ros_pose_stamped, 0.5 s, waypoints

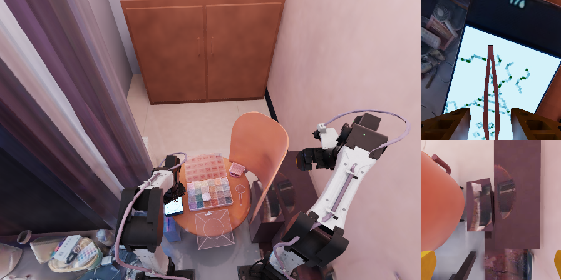R 270 -345 305, 45 3 -89, 1 -100 -3, 94. L 316 169 25, 16 10 -98, 47 -88 -1, 32. Camera -111 17 894, 65 -3 -76, -6 -100 -2
right_pose: {position: {x: 0.2702, y: -0.3447, z: 0.3055}, orientation: {x: -0.973, y: 0.001, z: -0.230, w: 0.015}}
right_gripper: {position: 0.0940}
left_pose: {position: {x: 0.3155, y: 0.1691, z: 0.0245}, orientation: {x: -0.966, y: -0.243, z: -0.088, w: 0.027}}
left_gripper: {position: 0.0321}

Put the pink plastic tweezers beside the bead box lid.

left_pose: {position: {x: 0.3155, y: 0.1692, z: 0.0243}, orientation: {x: -0.966, y: -0.243, z: -0.088, w: 0.026}}
left_gripper: {position: 0.0194}
